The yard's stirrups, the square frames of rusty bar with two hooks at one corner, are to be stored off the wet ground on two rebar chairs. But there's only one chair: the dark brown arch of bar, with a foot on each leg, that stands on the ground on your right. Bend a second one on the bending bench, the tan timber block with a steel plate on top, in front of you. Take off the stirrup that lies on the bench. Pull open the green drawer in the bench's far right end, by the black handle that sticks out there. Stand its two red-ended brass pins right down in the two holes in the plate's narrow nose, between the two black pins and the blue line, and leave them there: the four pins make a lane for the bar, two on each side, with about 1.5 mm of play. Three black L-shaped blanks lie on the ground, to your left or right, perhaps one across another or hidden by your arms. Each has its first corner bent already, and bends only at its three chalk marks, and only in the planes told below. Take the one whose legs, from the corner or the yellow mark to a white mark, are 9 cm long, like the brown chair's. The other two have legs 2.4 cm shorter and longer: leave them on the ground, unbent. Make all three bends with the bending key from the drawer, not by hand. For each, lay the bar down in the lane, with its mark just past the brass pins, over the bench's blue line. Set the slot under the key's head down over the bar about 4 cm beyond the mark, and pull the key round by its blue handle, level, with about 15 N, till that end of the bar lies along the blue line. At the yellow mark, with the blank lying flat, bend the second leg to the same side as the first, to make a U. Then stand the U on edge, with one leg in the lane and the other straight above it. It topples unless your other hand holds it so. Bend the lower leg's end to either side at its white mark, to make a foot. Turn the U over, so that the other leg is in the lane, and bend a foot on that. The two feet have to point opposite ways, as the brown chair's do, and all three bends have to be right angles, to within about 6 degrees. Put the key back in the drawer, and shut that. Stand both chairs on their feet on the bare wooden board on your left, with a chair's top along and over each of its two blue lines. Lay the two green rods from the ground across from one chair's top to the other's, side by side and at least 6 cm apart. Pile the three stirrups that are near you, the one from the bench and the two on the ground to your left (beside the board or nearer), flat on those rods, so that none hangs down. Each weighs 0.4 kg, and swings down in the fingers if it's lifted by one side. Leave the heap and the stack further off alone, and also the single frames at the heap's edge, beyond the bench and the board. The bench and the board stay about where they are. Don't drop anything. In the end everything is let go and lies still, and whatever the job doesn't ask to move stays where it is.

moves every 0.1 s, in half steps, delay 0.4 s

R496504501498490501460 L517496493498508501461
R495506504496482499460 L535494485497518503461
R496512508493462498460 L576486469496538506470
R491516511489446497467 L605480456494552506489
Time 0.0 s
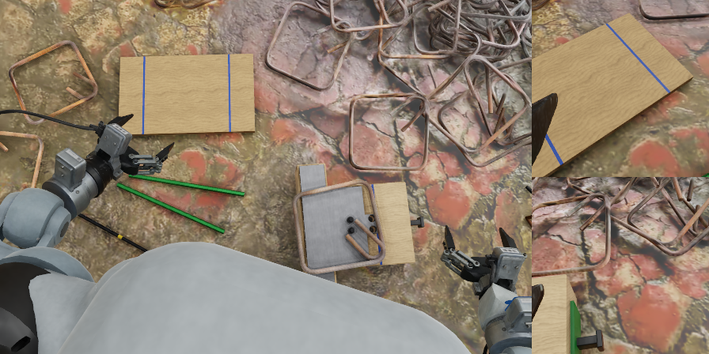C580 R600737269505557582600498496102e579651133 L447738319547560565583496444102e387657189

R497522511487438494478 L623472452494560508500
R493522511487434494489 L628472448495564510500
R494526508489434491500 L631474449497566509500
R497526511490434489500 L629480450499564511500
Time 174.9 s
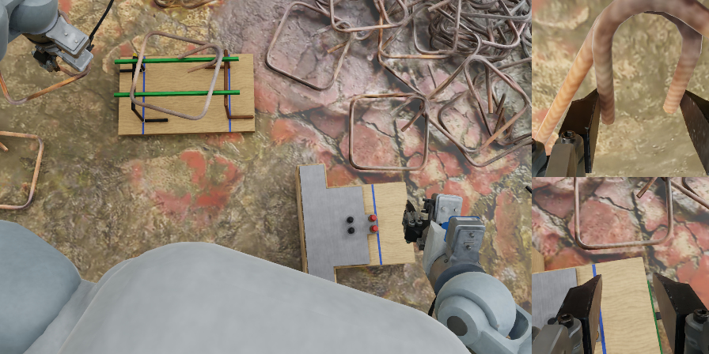C580 R572729279504581558600497497034e627633177 L398750355479597511447498415049e374633281

L633492495503510497490
L634502491503512497490
L631516489503512497490
L631522489503512497490
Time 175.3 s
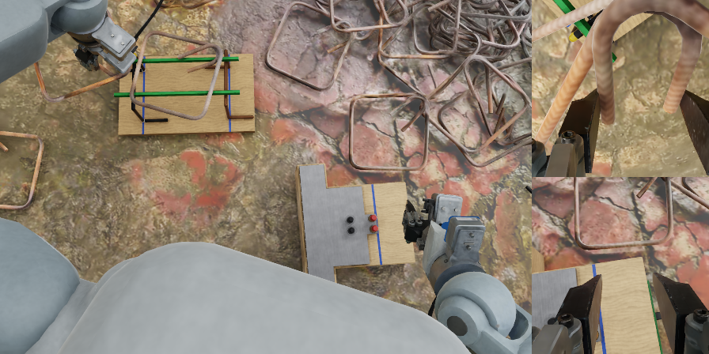C580 R572729279504581558600497497034e627633177 L423744353481597513442500419049e378636285

L619530491501510497490
L609534492501508497490e568526548
L561544501e548516533
L527550506
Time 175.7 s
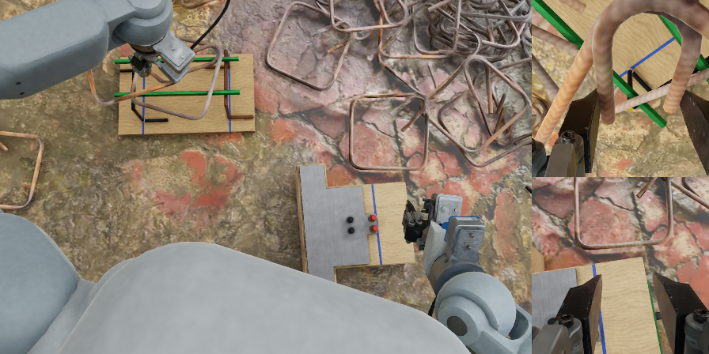C580 R572729279504581558600497497034e627633177 L450748350484597516435502424049e388643293

L498540507
L499528503
L500512506
L500504506
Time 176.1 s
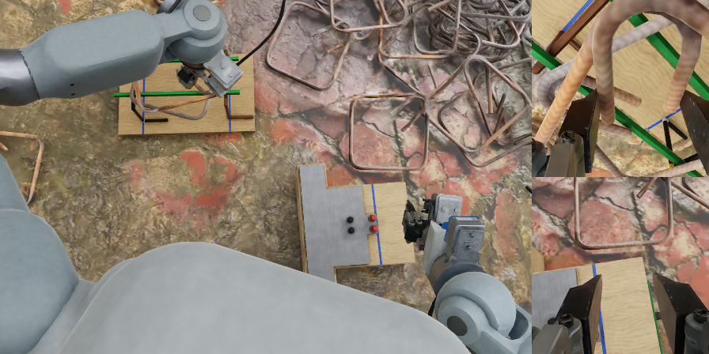C580 R572729279504581558600497497034e627633177 L464757349486598517433503426049e397649300

L502500508
L504498507
L504496505
L502496506
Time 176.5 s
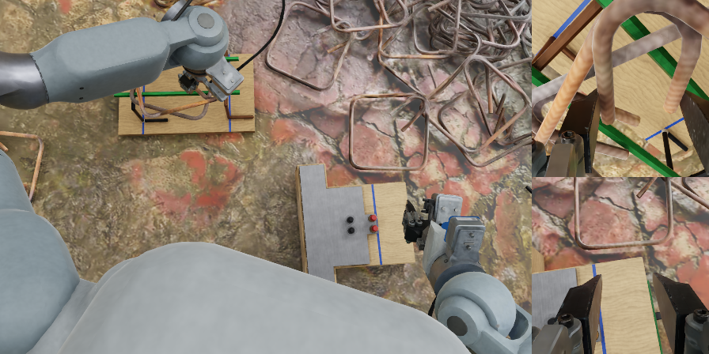C580 R572729279504581558600497497034e627633177 L464761348485598517433502426049e399651300

L502496506
L502496506
L501496504
L501496504
L501496504
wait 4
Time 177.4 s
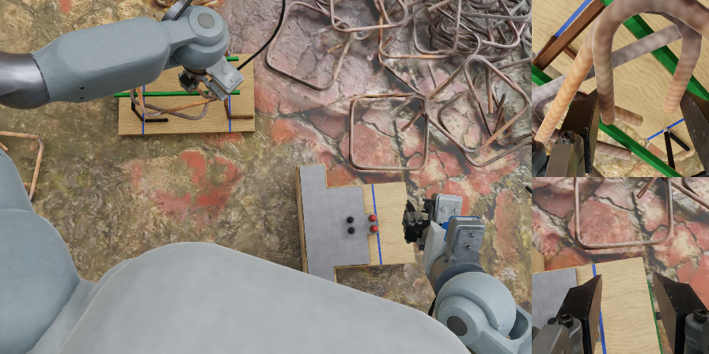C580 R572729279504581558600497497034e627633177 L464761349485597517433503426049e399651300

L500500500500502500520
L500500500500502500520
L499502498500500500518
L499504496498500501506
L501504496
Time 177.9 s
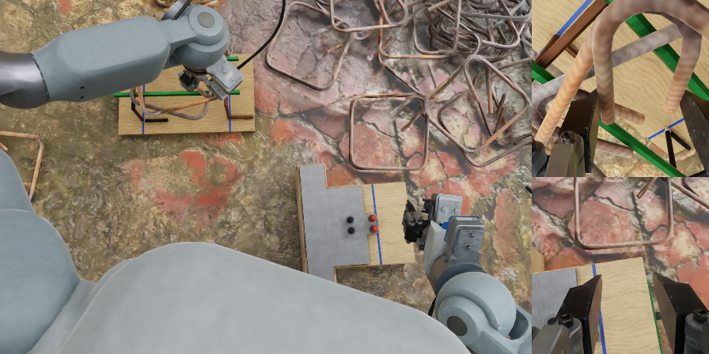C580 R572729279504581558600497497034e627633177 L464761349486597517433503426050e399651300

L500504494
L499502496
L499484496
L499466498
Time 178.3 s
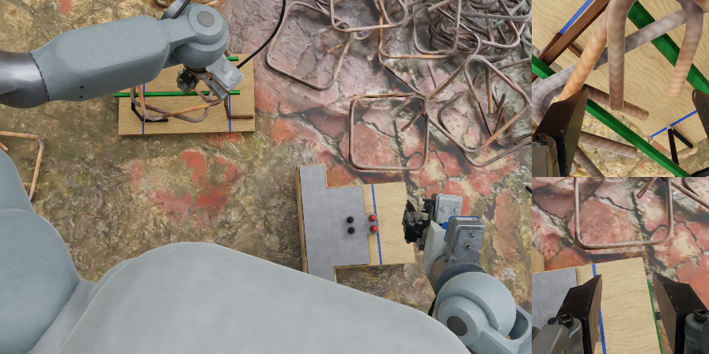C580 R572729279504581558600497497034e627633177 L464761350486597518432503426068e399651300

L491446499496492493495
L482436495491482486495
L458448493484468478500
L451466486478460469500
L432484486481452468500e427462442
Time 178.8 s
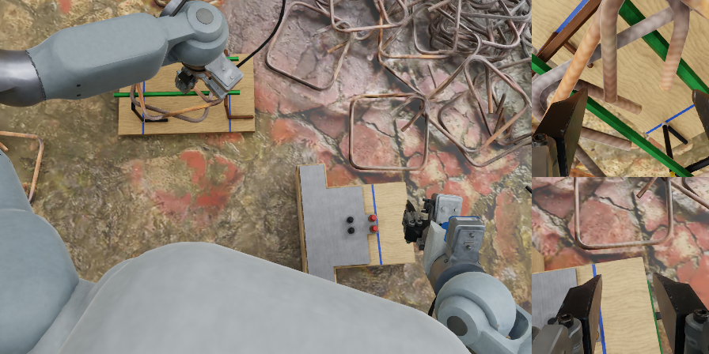C580 R572729279504581558600497497034e627633177 L464756348487598514434502425067e396648298

L424490485488448468500e426458433
L414496479492444475500
L412498476494440483500
L413498471496438489500
